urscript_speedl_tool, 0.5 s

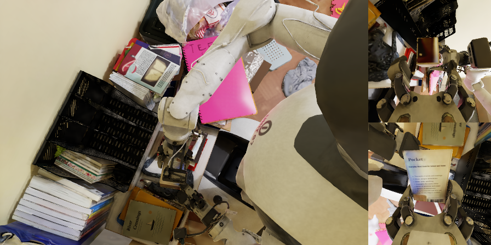R -35 830 -10, -8 80 -59, -99 0 15, 80. L -10 809 -84, -72 20 67, 5 -94 34, 88. Camera 987, 0 99 16, 100 0 0

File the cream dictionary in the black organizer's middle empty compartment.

speedl(in_tool([0.013, -0.018, 0.004, 0.00, 0.00, 0.00]), a=5) # right
rq_move(150) # right
speedl(in_tool([0.000, 0.000, 0.000, 0.00, 0.00, 0.00]), a=5) # left
rq_move(69) # left
